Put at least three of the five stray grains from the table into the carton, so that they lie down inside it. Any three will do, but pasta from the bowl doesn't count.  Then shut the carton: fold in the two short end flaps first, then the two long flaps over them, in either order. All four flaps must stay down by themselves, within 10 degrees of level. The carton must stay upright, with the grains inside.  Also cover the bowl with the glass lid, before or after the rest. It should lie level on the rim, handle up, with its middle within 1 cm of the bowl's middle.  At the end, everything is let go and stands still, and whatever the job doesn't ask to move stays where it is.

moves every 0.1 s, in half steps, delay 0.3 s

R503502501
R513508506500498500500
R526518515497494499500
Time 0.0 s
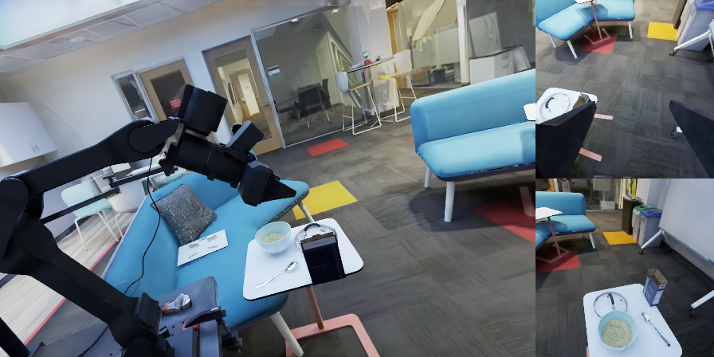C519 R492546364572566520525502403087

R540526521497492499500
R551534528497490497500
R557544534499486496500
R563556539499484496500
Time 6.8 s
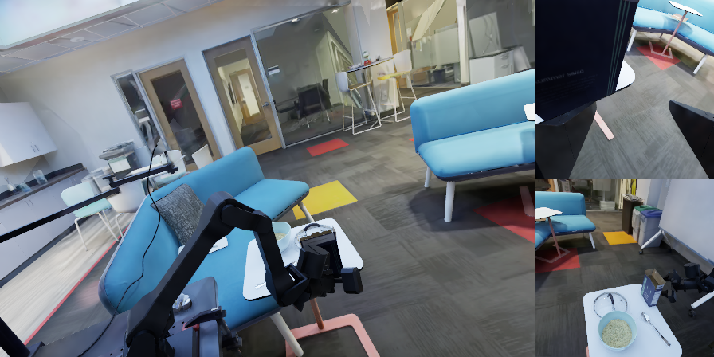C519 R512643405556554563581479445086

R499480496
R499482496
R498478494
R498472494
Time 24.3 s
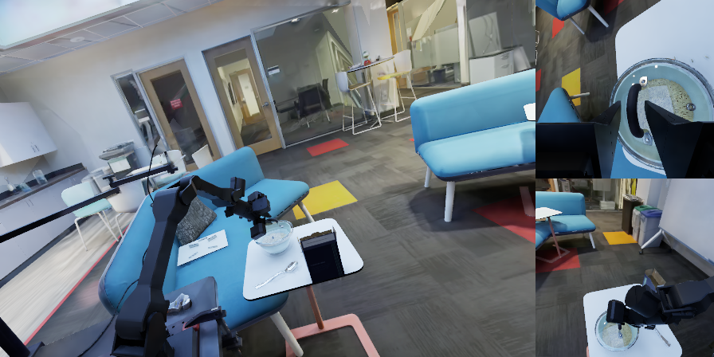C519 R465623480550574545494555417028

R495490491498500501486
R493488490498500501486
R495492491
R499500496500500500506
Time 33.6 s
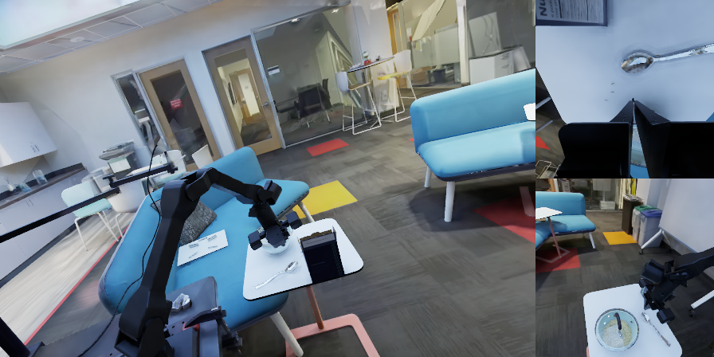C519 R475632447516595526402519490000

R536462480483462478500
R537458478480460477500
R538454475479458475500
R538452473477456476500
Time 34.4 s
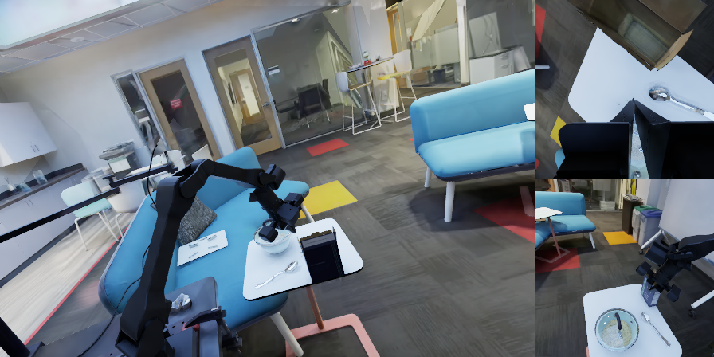C519 R487617440530594517429534439000

R526460471476466485500
R521464474479470488500
R519470479480476490500
R512478486485482492500
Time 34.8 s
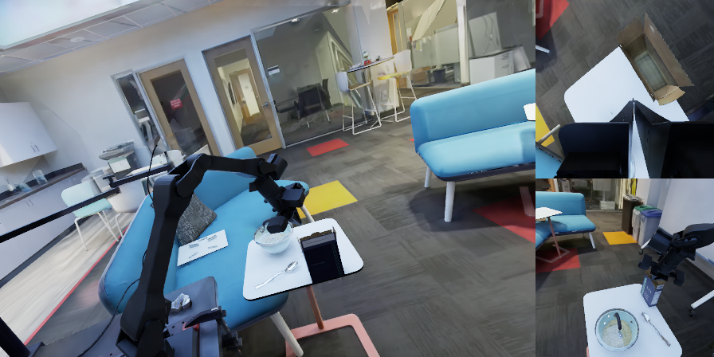C519 R494608434537592510454528416000

R505488490491488497500
R503496495497494499500
R501498497
hold
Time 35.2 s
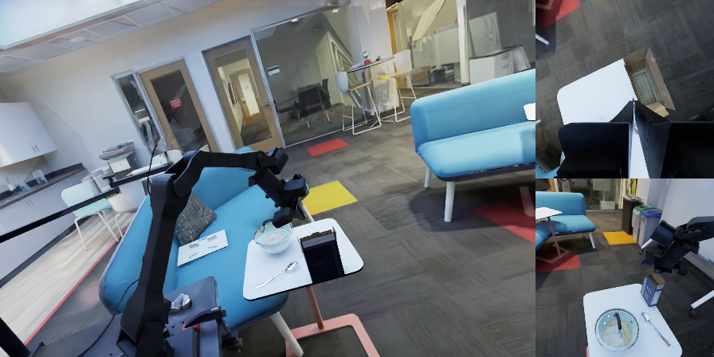C519 R497603431541591506469521407000

hold
hold
R509516495492494496500
R521554481477480493500
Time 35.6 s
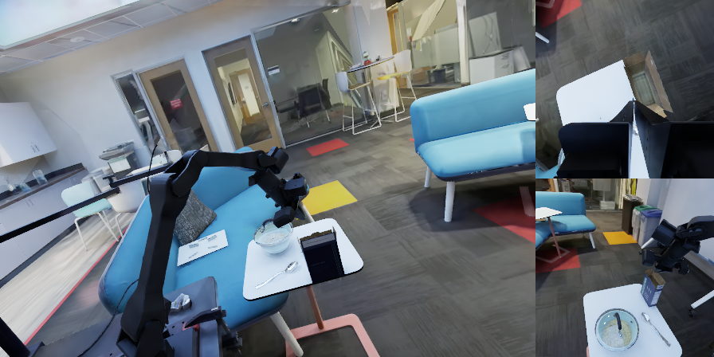C519 R497602430541591507470520407000

R531586467463470491500
R528576468468472493500
R512536484484486497500
R503508497
R501498502
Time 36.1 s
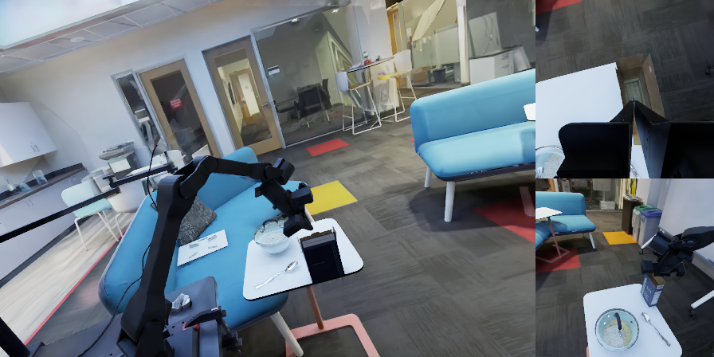C519 R501613426544590499485506401000

hold
hold
hold
R499502498500500500514
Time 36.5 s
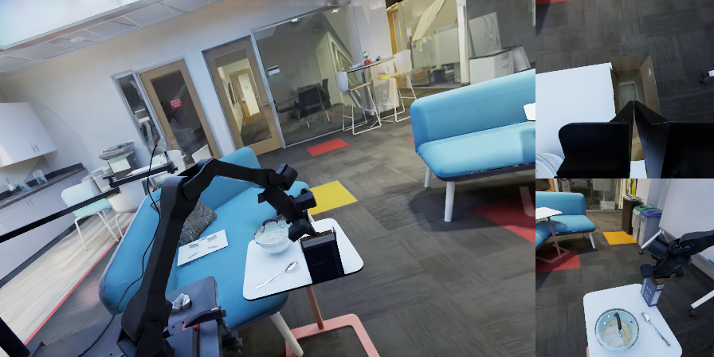C519 R502616425545589497489502401000

R499500498500500500514
R500500500500500500508
hold
hold
hold
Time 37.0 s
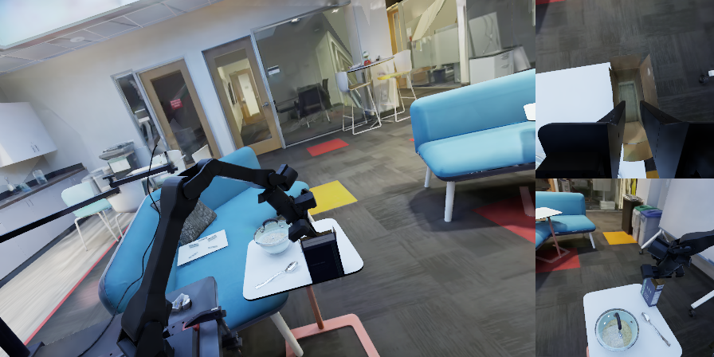C519 R502616425545589497489502401015

hold
hold
hold
hold
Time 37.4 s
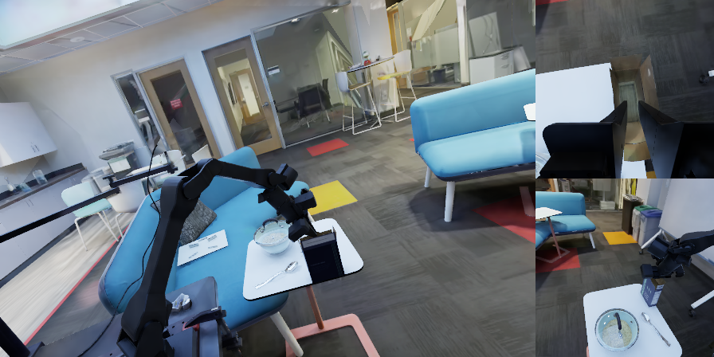C519 R502616425545589497489502401013

hold
R496492506503502501500
R485474519509510501500
R471452534518520503500
R460434544523526505500
R455432542523528507500
R456440533520524508500
R471460520514516506500
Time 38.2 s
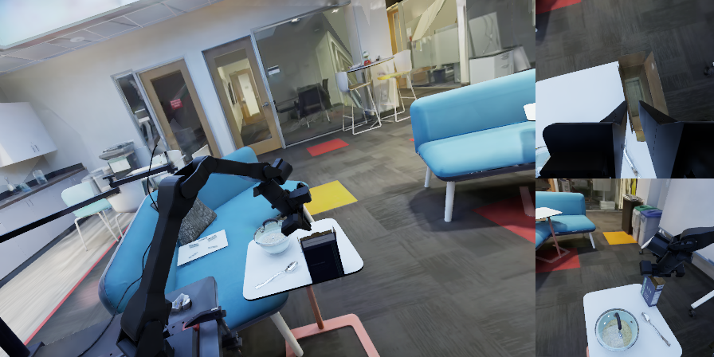C519 R498609430544590499479509403013

R488484508505508503500
hold
hold
hold
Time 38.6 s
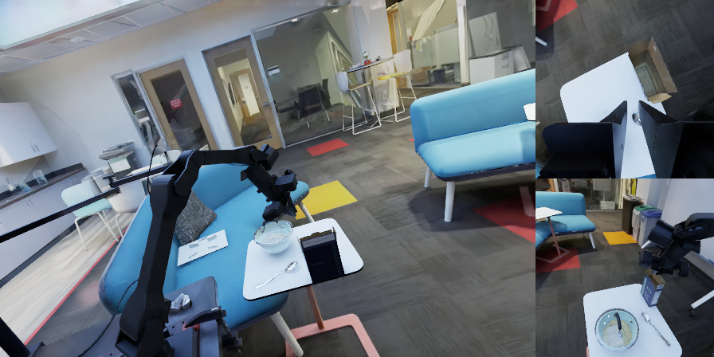C519 R492599436541591503465519408013

hold
R500516513504504501500
R495560544512514505500
R485612576522524510500
R473652593528532514500
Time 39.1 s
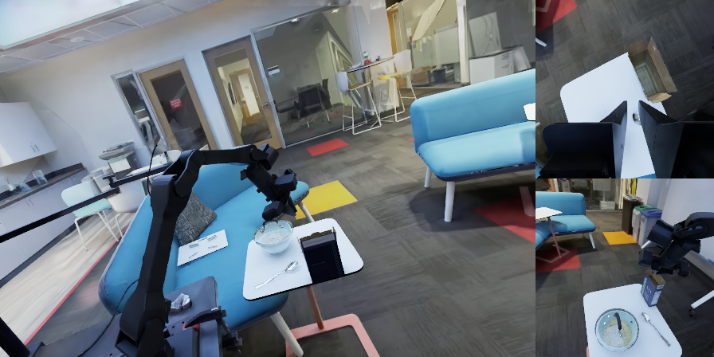C519 R492599436541591503464519409013

R464662589528534516500
R464642572524530515500
R472594545516520512500
R487538519508510506500
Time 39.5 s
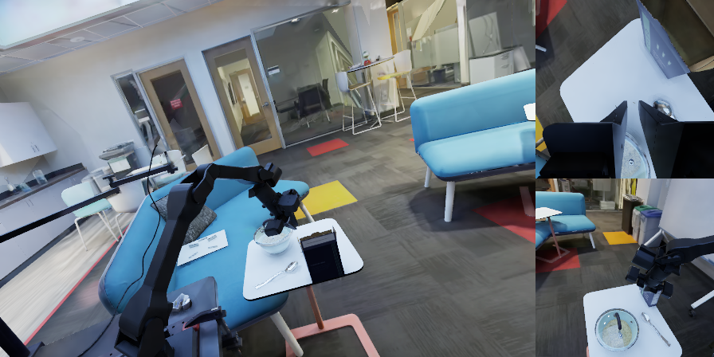C519 R488623450537593509447529420013

R499506504
hold
hold
hold
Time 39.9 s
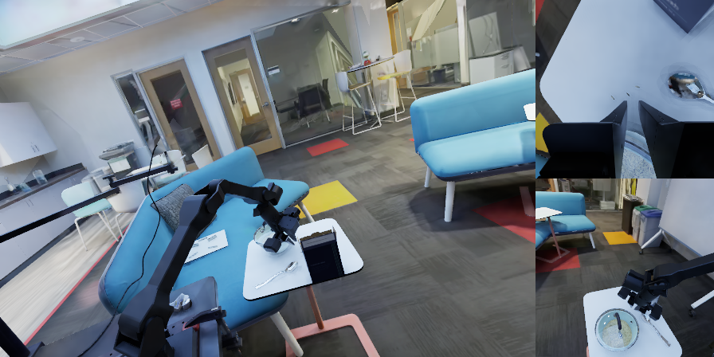C519 R483639457532594513435532431013

R500502500503504501500
R502516499508518506500
R508532498516534510500
R510544497521546514500
R508546493522548516500
R506540494519542515500
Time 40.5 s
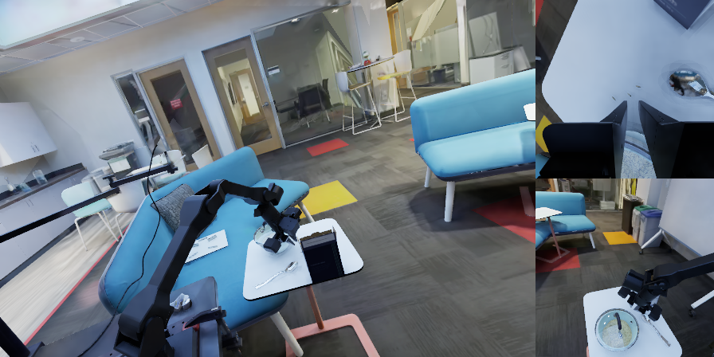C519 R483640457532594514432533434013

R505526496512526511500
R501512497504512505500
hold
hold
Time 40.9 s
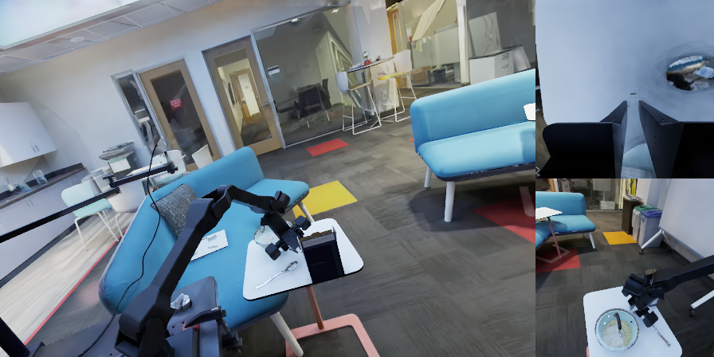C519 R485648455529594517412533465013

hold
hold
hold
R512502505502500499486
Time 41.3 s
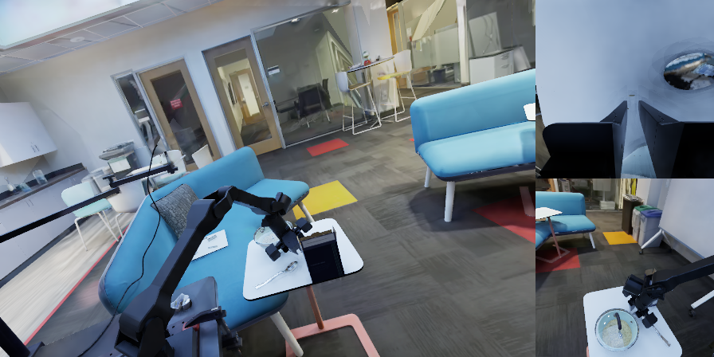C519 R485650455527595517410532470013

R523504507500498500486
R528502508
R516510505
R505520503
R503520501
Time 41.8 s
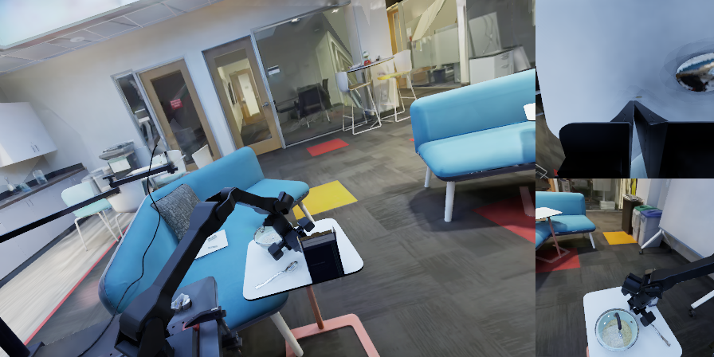C519 R488650456528594518410532470000

R503516501
R491506497501500502500
R479504492498500507500
R472502490497500509500
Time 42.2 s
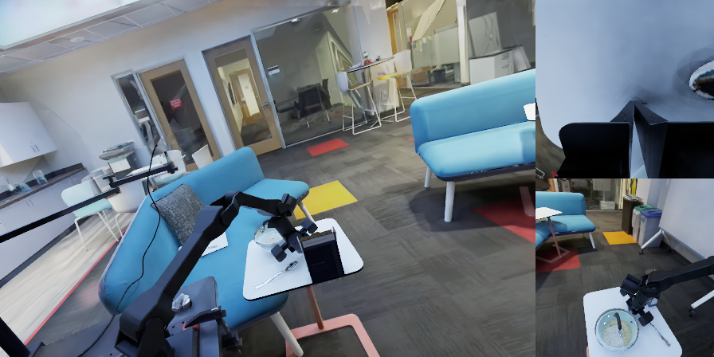C519 R489653457527595517410531469000

R474500490496500508500
R474502490498500507500
R484502495
R488500495
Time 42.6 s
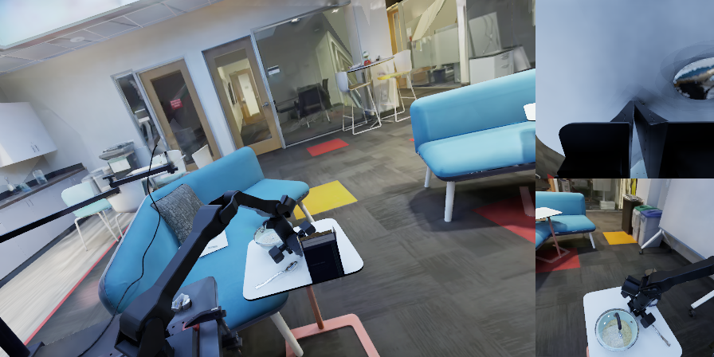C519 R486654455524596516409528469000

R486500494
R484500495
R486500494
R487500494
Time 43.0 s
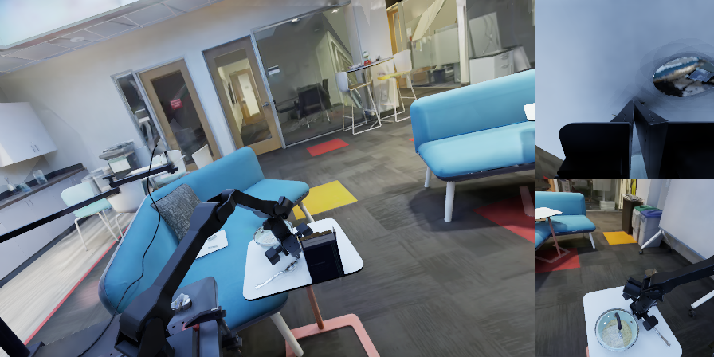C519 R482654454521596515408525469000

R488500495
R491500497
R493492498
R497484499
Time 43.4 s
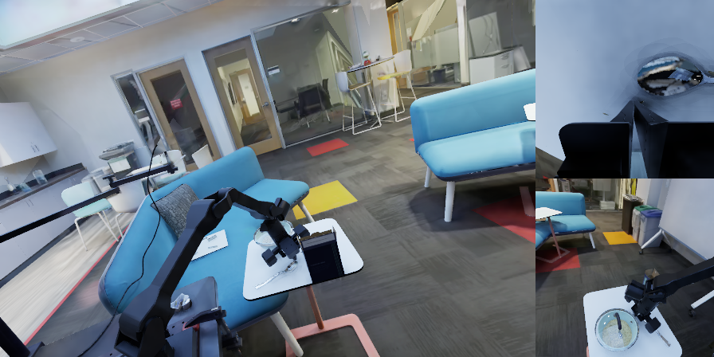C519 R479654453521597515408525469000

R492480496500500500514
R483480493500500500514
R485486492500500500513
R492496496
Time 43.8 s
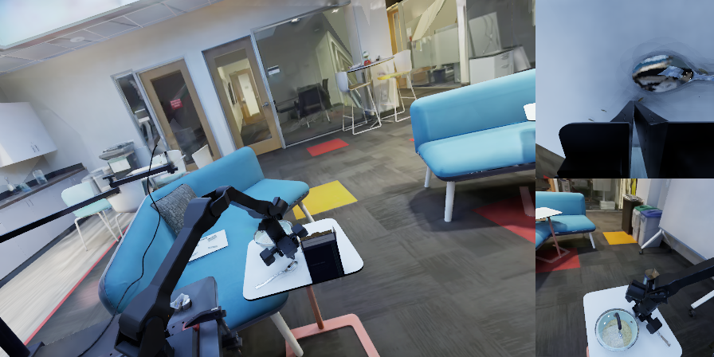C519 R478652452521596515408525469000

hold
hold
hold
R500502500504504505500
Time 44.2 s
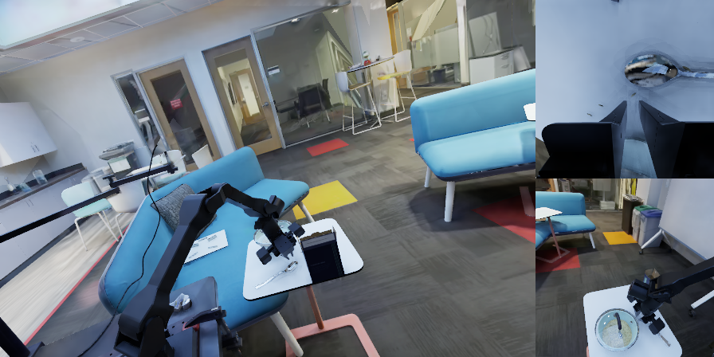C519 R476650452521596515408525469014

R504504499520518517500
R506506498536534533500
R506502498543540543500
R503494497540536540500
R501492497528524527500
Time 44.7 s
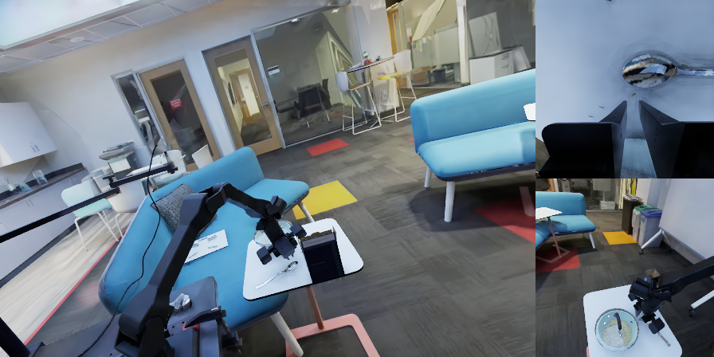C519 R476650451518596519406523474014

R499496498513510513500
hold
hold
hold
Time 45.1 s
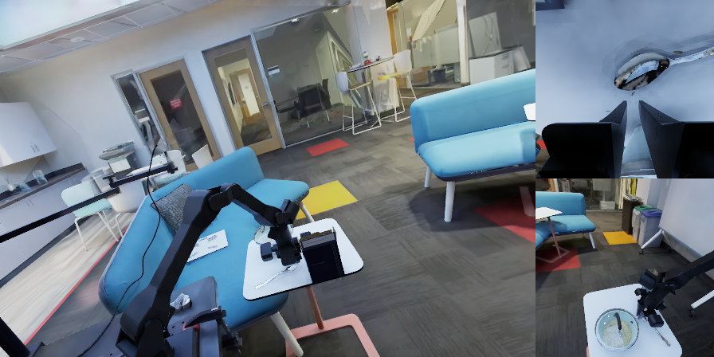C519 R477650450502591541400501504014

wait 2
R501506502
R501514504
R498516507
R498514507
R499510504
R501508504
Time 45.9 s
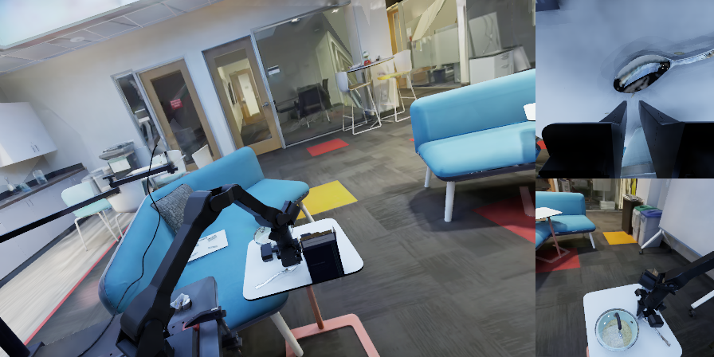C519 R477652451502591542400500505014

R501510502
R501508502
R501502502500500500495
R501502502500500500495
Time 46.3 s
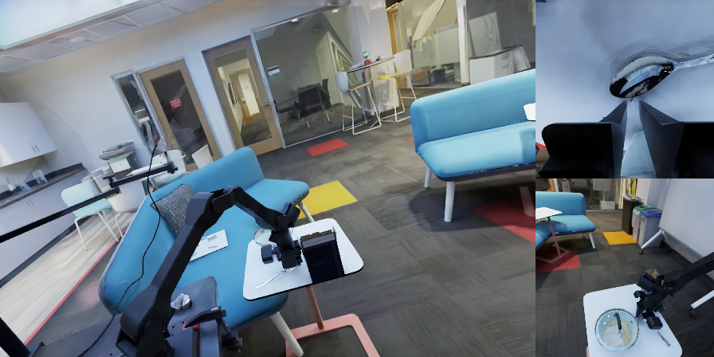C519 R477654451502591542400500504014

hold
R503494503
R501498502
hold
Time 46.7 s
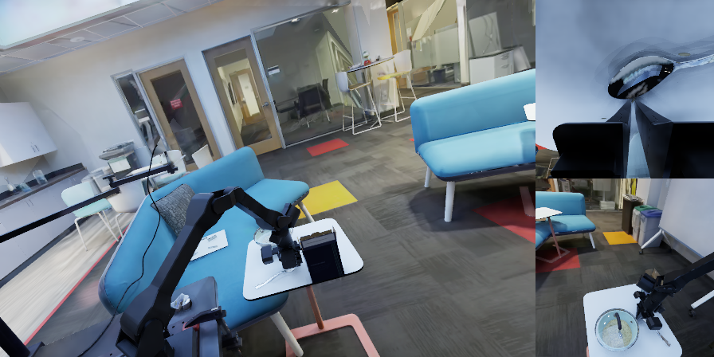C519 R477654452501591542400499504006

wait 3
R500500500500500500495
R500500500500500500495
R499490496
R500476494
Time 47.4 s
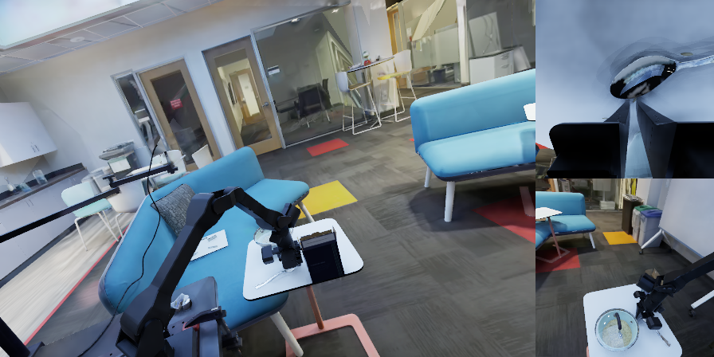C519 R477654452502591542400500504004

R498470492
R499482496
R499494498
hold
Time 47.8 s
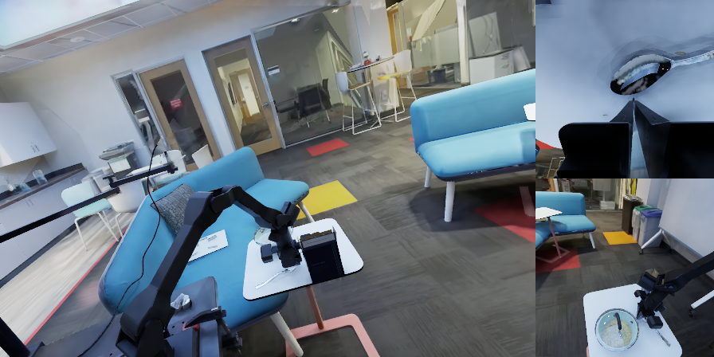C519 R477651451502591542400500504000

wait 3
R492478501493492492500
R479426500482476470500
R470382497473464454500
R473394496476468459500
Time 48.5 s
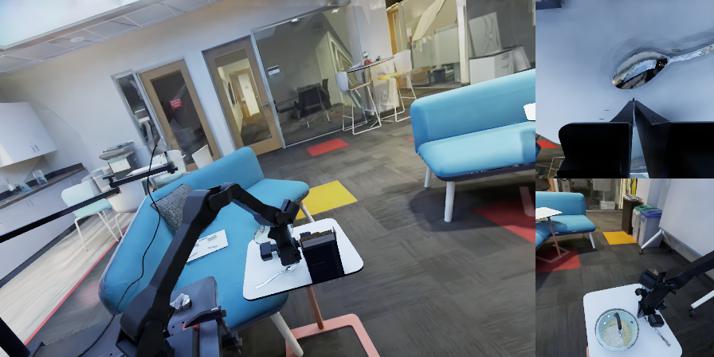C519 R477649450502591542400500504000

R487450494488484481500
R498492494497496497500
hold
hold
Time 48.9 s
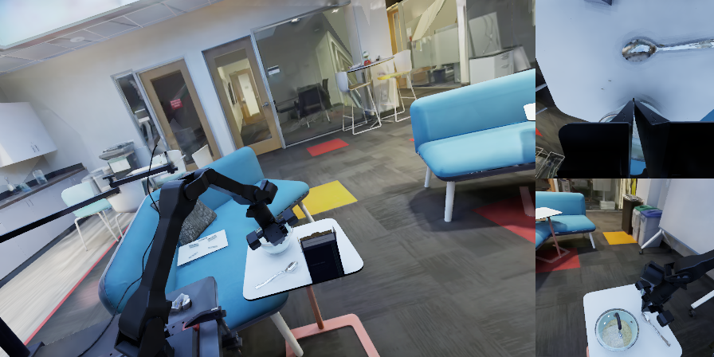C519 R472631451517594530405523481000

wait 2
R502498499499498498500
R507488496498492494500
R513480489494484487500
R522468484490478482500
R529460478488472476500
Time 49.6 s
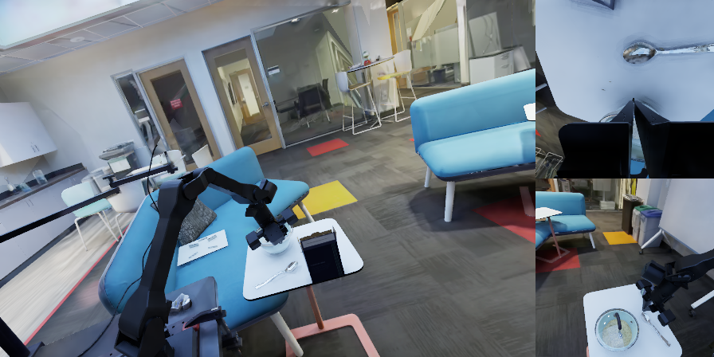C519 R472631450517594529405523480000

R533452473485466473500
R534448468481462473500
R535446466478462471500
R534444462476462472500
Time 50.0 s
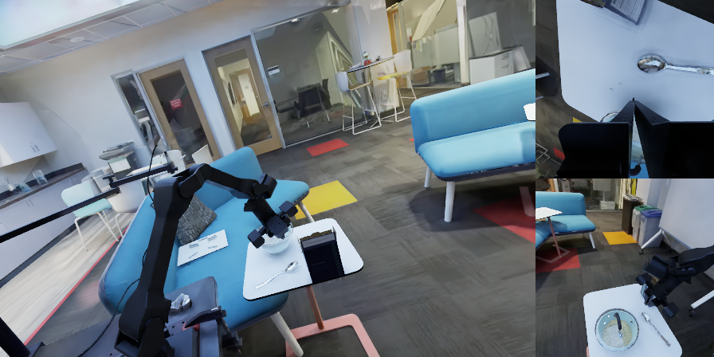C519 R476624447524593527414533462000

R531442460476462472500
R530446461475462474500
R526450462476466476500
R521454466477470480500
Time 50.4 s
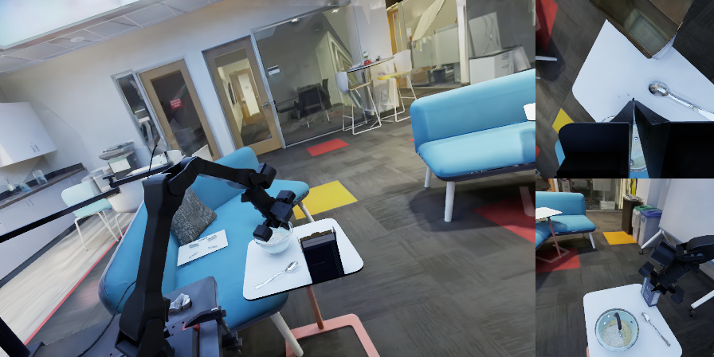C519 R483613440534592522435539435000

R516462472481476485500
R512474477484482488500
R508482487491490492500
R503490495497496497500
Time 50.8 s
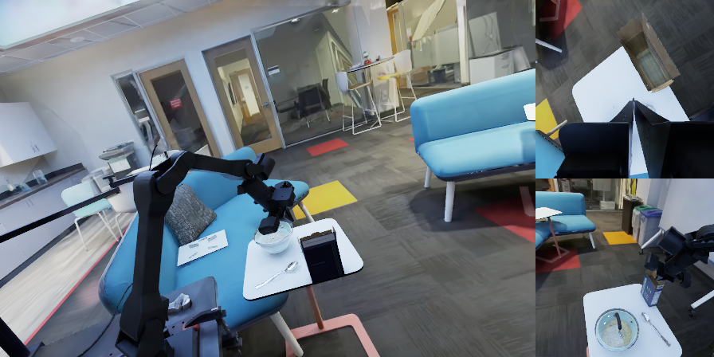C519 R488604434542589516458535416000

R501498497
hold
hold
hold
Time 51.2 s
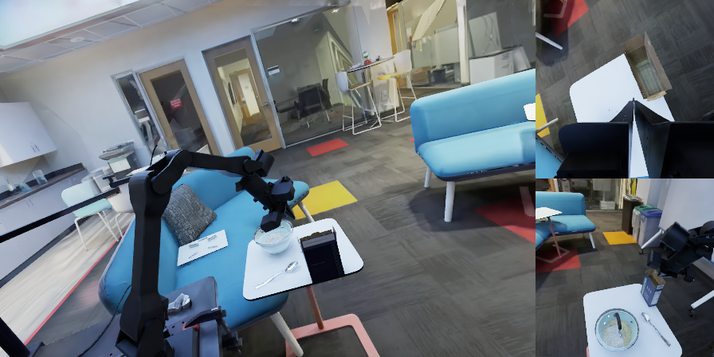C519 R489601431545588514466532412000

hold
R506508498496496499500
R519530488482488495500
R530554476465476495500
R534570468456470495500
R532566469459472496500
R522546476470480499500
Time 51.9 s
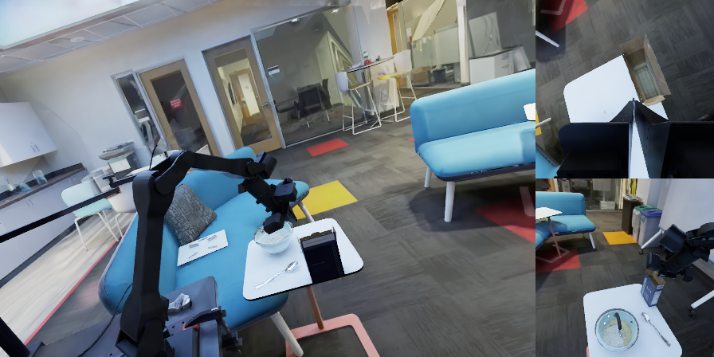C519 R490603431545589512469528409000

R510520491487492500500
R501504497
hold
hold
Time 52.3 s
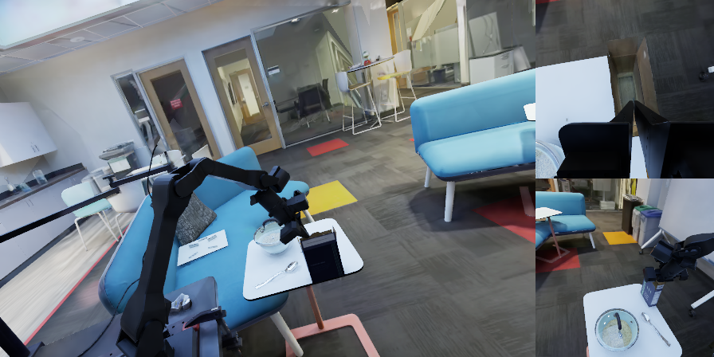C519 R496616425545589497488502401000

hold
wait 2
R500500500500500500514
R501500502500500500514
R501500502500500500509
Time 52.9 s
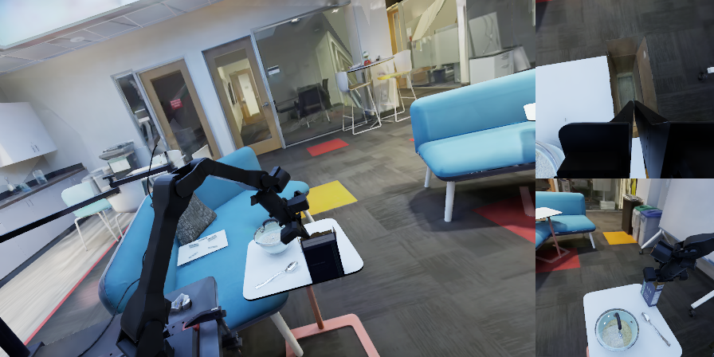C519 R496616424545589497488502401000

hold
hold
hold
hold
